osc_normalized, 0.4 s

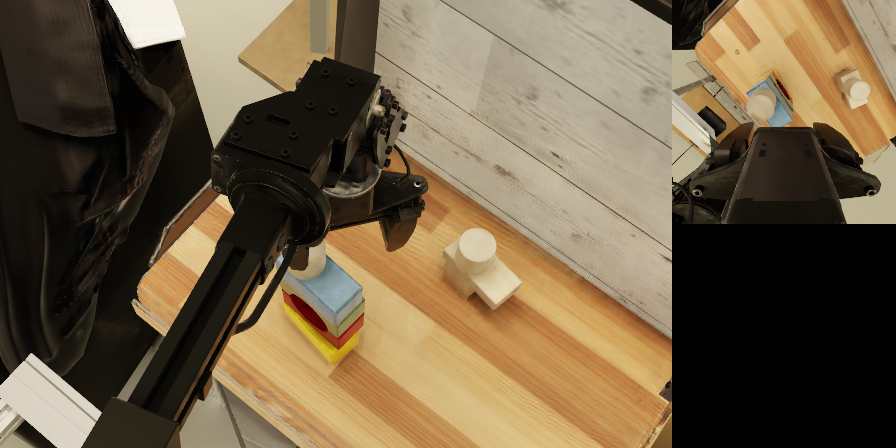R 257 69 178, -3 -2 -100, 79 -62 -1, 51. Camera 58 -83 770, 32 25 -91, 62 -78 0

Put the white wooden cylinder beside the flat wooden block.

[-0.037, 0.078, -0.014, 0.021, -0.001, 0.046, -1.00]
